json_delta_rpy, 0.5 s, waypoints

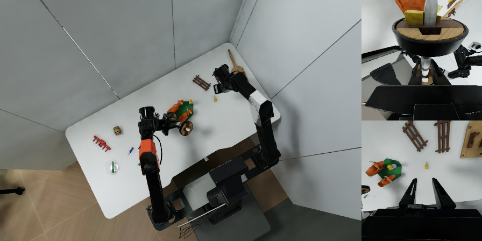R 430 -256 179, 24 4 -97, -22 -97 -9, 34. L 372 37 174, -23 -85 -47, 65 -49 57, 20. Camera 119 148 1462, 20 -10 -98, -46 -89 0

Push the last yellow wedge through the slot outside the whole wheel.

{"right": {"position": {"x": -4.1, "y": -0.3, "z": -162.4}, "rotation": {"roll": -2.0, "pitch": 13.8, "yaw": -0.6}, "grip": 0.36}, "left": {"position": {"x": 0.1, "y": 0.1, "z": 0.1}, "grip": 0.00}}
